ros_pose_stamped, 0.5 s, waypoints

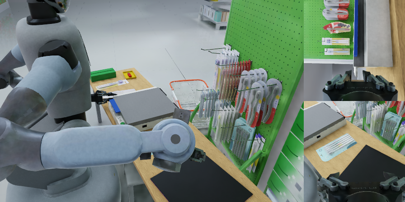R 290 -484 682, 45 46 -77, 71 -71 -1, 103. L 288 234 507, 95 -31 -1, -1 0 -100, 27. Camera -36 -909 1229, 38 75 -54, 89 -45 0
right_pose: {position: {x: 0.2900, y: -0.4838, z: 0.6821}, orientation: {x: -0.869, y: -0.358, z: -0.314, w: 0.133}}
right_gripper: {position: 0.1034}
left_pose: {position: {x: 0.2882, y: 0.2339, z: 0.5066}, orientation: {x: -0.419, y: 0.576, z: -0.570, w: 0.410}}
left_gripper: {position: 0.0269}

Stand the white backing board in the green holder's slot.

right_pose: {position: {x: 0.2901, y: -0.4839, z: 0.6821}, orientation: {x: -0.869, y: -0.357, z: -0.314, w: 0.133}}
left_pose: {position: {x: 0.2972, y: 0.2305, z: 0.5087}, orientation: {x: -0.417, y: 0.574, z: -0.570, w: 0.414}}
left_gripper: {position: 0.0000}
